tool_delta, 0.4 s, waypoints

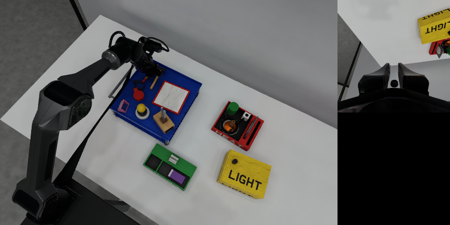R 361 531 -107, 38 83 41, -72 -2 69, 15. L -70 732 496, 20 94 28, -82 1 57, 25. Camera 835, 0 92 39, 100 0 0

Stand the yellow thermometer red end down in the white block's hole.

R500500501500500499499 L500498500501499501475
